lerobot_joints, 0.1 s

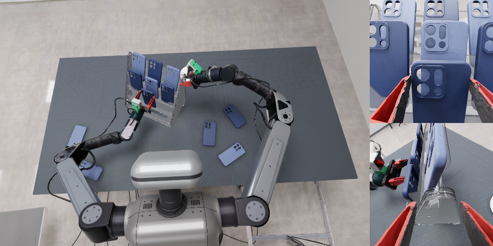R joints 42 146 -96 31 -40 -16, 585 -73 288, 24 80 -55, 83 -46 -31, 51. L joints -9 138 -69 140 47 -111, 561 123 208, 87 -48 9, -48 -88 0, 71. Camera 79 -44 1141, 32 -2 -95, -8 -100 -1
{"right_j1.pos": 41.6, "right_j2.pos": 146.4, "right_j3.pos": -96.1, "right_j4.pos": 30.7, "right_j5.pos": -39.7, "right_j6.pos": -16.3, "right_grip.pos": 52, "left_j1.pos": -9.0, "left_j2.pos": 138.3, "left_j3.pos": -69.1, "left_j4.pos": 139.9, "left_j5.pos": 47.0, "left_j6.pos": -110.9, "left_grip.pos": 72}

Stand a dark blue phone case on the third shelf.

{"right_j1.pos": 41.6, "right_j2.pos": 146.4, "right_j3.pos": -96.1, "right_j4.pos": 30.7, "right_j5.pos": -39.7, "right_j6.pos": -16.3, "right_grip.pos": 38, "left_j1.pos": -8.8, "left_j2.pos": 138.6, "left_j3.pos": -69.2, "left_j4.pos": 137.3, "left_j5.pos": 46.4, "left_j6.pos": -109.4, "left_grip.pos": 59}
